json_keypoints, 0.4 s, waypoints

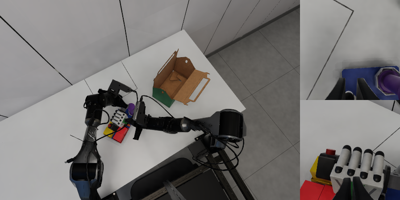R 292 22 169, 60 66 -45, 74 -67 0, 0. L 422 -2 157, 20 -40 -89, -88 -47 1, 10. Camera 79 19 1038, 27 -16 -95, -51 -86 0
{"right": {"points": [220.3, -57.8, 222.6, 285.0, 28.4, 168.9, 299.8, 15.0, 169.0]}, "left": {"points": [398.0, 45.5, 264.3, 409.1, -9.3, 157.1, 435.6, 4.9, 156.8]}}

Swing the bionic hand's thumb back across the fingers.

{"right": {"points": [221.6, -58.6, 223.2, 285.5, 27.7, 168.7, 300.4, 14.3, 168.7]}, "left": {"points": [402.2, 41.0, 250.2, 413.5, -14.0, 143.1, 439.5, 0.0, 142.7]}}
